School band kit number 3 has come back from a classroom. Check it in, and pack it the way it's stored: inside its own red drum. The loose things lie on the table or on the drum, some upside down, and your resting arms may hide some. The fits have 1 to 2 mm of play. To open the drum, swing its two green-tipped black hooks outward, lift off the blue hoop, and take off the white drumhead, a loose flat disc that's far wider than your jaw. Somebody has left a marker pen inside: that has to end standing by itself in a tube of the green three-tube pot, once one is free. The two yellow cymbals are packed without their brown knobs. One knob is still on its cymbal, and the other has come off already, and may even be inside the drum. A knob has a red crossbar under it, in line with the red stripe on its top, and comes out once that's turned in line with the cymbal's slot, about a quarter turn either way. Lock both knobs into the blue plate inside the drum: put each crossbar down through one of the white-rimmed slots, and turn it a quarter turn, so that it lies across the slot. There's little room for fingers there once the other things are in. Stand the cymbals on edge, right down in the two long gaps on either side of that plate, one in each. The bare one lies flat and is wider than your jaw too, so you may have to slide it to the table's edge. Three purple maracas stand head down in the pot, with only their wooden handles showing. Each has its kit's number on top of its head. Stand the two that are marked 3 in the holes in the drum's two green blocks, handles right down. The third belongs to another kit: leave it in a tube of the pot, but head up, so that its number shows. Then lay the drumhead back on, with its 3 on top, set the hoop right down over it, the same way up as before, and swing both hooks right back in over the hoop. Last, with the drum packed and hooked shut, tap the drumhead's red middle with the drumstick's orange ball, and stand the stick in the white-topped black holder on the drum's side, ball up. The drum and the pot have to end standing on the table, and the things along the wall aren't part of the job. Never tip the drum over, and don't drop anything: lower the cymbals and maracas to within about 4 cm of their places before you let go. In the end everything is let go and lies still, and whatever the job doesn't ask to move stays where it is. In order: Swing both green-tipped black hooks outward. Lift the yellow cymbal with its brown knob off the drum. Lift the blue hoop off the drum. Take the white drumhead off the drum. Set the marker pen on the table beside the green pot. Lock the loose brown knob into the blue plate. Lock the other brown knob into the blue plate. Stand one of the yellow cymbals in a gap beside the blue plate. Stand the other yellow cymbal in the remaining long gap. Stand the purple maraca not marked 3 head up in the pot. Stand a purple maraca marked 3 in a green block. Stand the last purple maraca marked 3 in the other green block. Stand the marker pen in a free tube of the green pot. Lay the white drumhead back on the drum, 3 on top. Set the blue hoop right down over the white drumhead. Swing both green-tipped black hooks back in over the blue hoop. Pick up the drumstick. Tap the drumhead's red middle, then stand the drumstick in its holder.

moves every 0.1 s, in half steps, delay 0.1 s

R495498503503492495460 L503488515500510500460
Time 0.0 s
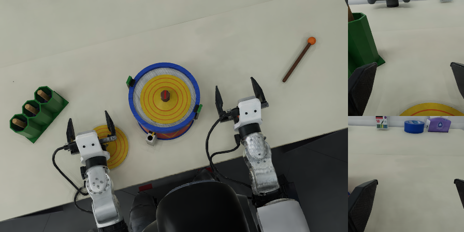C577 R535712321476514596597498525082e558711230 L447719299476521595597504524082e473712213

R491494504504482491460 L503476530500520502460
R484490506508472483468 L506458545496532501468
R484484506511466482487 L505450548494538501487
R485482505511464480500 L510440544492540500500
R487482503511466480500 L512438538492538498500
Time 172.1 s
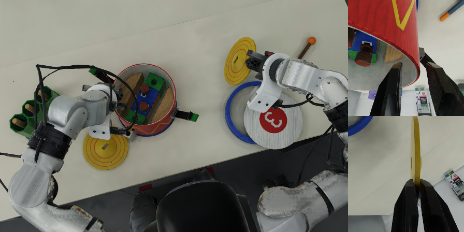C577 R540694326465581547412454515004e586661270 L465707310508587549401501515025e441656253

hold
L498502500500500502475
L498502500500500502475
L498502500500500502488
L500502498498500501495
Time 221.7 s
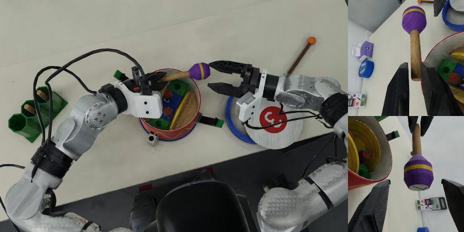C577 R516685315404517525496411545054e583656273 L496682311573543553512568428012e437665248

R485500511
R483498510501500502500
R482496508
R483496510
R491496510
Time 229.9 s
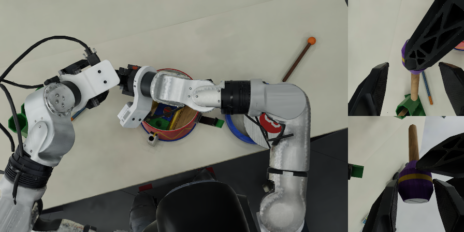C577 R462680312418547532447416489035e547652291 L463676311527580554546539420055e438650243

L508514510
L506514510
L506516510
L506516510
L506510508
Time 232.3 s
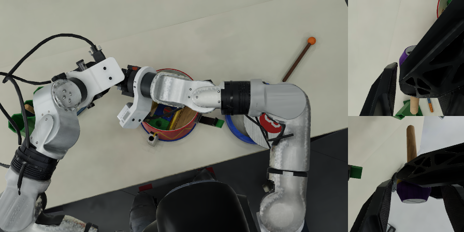C577 R462680312417546532448415489048e547652291 L465680313528580553547537420036e438652246

hold
hold
hold
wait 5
R515492495 L500498500
R531484491 L498498501500498498490
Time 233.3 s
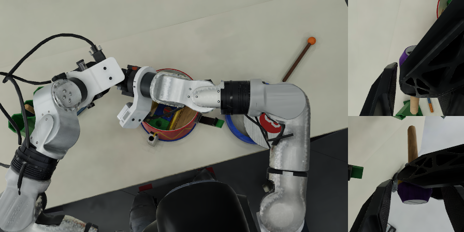C577 R462680312418547532447416489049e548652291 L465680313528580554546538420036e438652246

R555480493493504502500 L484488506505494495490
R565482493487504503500 L468478513510490492490
R571494503479506503500 L446468518518486486490
R569508511473506502500 L436464520521482482490
R557512512473506500500 L439466516519484482490
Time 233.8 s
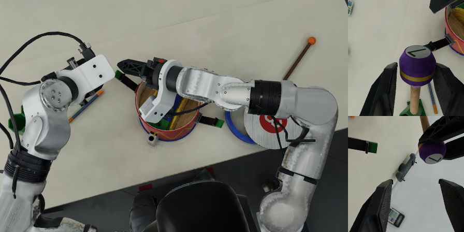C577 R476676315420548535448415498049e560650288 L460677315530575559551540424036e437653244

R558512516473506500500 L438470512519484480490
R563512521473508500500 L431476504519484480490
R568514527473510502500 L428478501522484478490
R566514524475508500500 L431480498522484478490
R569516523477508501500 L430486493522484477490
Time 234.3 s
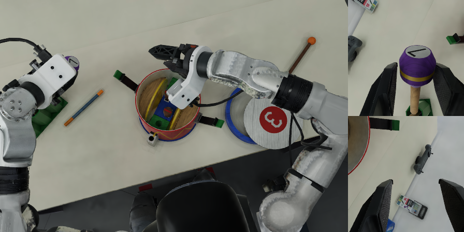C577 R491678322423554534448416518049e569651284 L446673316533563571565540435036e435655238

R571514523480508499500 L429488489520482478490
R571516521482508500500 L430490485520484476490
R571516521482508498500e522516487 L430492481520484476490
R571516521484508496500e519518488 L431494479520482476490
R571508521490506498500 L436494476520482476490
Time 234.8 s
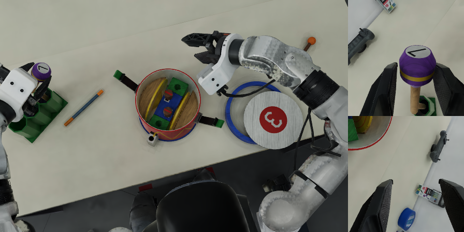C577 R508681329428561533448421533049e575652280 L432675312534549581578534447035e433658231

R573500520495506497500 L438496475520482476490
R574504518495506497500 L439496473518482476490
R574502518499504496500 L441498471518480476490
R576500518501504496500 L444500468518480476490
R572498517503504495500 L448500467518480478490
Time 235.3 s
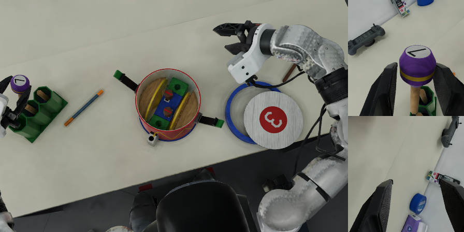C577 R525682335433565536447424538049e577654278 L420678306532534588588524459035e432661227

R568496516505504495500 L449500463518478476490
R561496513505502495500 L452502462517478473490
R549498510503500495500 L458500467516480477490
R528502503 L468500472515482481490
R507506498 L472504473512484484490e501514478
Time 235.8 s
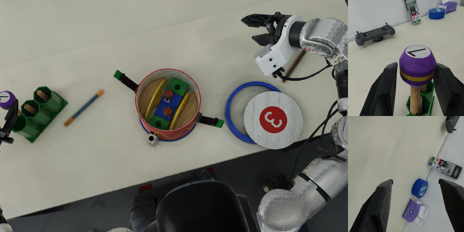C577 R538680339437566542445425536049e578654278 L413682299525520595596509473035e432663223

R499504494 L477506476510486486490e501514478
R497506495 L479494483511488490490
R497506495 L485484492509490496490
R497504495 L486496490505492497490
R497504495 L488506491501492496490
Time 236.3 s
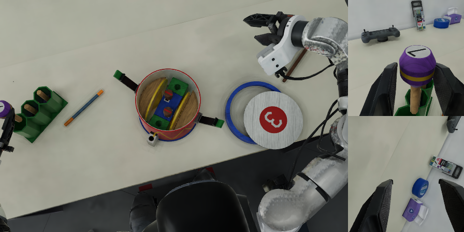C577 R539680339437566541445425536049e577654278 L410685295520512597598501479035e432666220

R499504498 L484510488501492496490
R499504498 L486514488501492496490e501518486
L488510489501492496490e501520486
L487500493
L490488500
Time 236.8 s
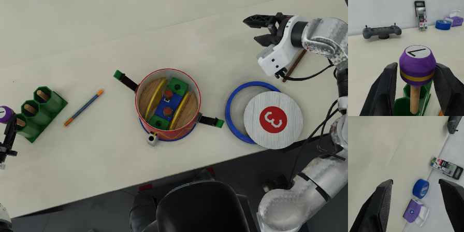C577 R538680339437566541445425536049e578654278 L409688293517510598598497483035e433669218

L492496498
L491500496
L491500496
L493502496
L495502497
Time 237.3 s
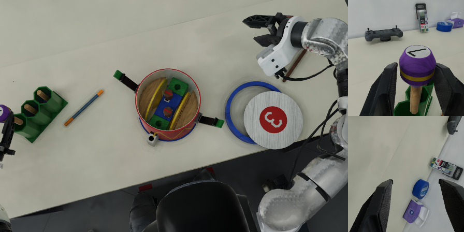C577 R538680339437566540445425536049e578654278 L409687293517509598599498483035e433669218

hold
hold
hold
L491508504
L483516510
L483538512
